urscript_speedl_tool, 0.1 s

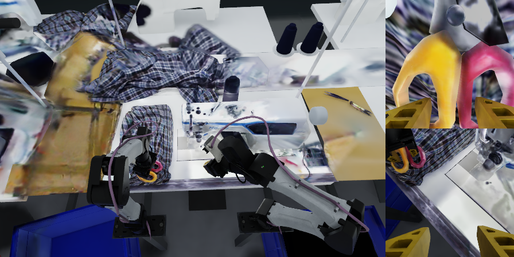R 52 763 358, -52 72 46, 65 -1 76, 42. L -222 951 399, -1 100 -2, 34 2 94, 40. Camera 976, -2 84 55, 100 2 0

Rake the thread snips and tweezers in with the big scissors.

speedl(in_tool([0.000, 0.000, 0.000, 0.00, 0.00, 0.00]), a=5) # right
rq_move(142) # right
speedl(in_tool([0.000, 0.000, 0.000, 0.00, 0.00, 0.00]), a=5) # left
rq_move(149) # left
